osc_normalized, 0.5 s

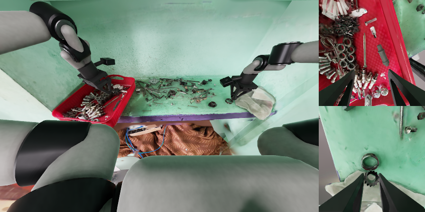R 478 -346 45, 0 -3 -100, 100 5 0, 27. L 438 312 109, 18 -10 -98, -50 -86 0, 59. Base. Camera 66 64 391, 69 -1 -72, 0 -100 1

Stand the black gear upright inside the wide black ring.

[-0.005, 0.010, 0.001, 0.003, 0.002, -0.003, 0.62, 0.000, 0.000, 0.000, 0.000, 0.000, 0.000, -0.33, 0.000, 0.000, 0.000]
